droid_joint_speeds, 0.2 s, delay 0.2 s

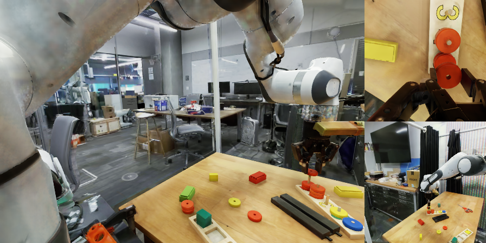R joints -16 49 6 -79 -5 127 -59, 717 -149 81, 0 0 -100, -75 66 0, 35. Camera 43 -293 366, 64 74 -20, 76 -65 -3

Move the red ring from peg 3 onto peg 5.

[0.00, -0.01, 0.00, -0.01, 0.00, 0.00, 0.00, 1.00]
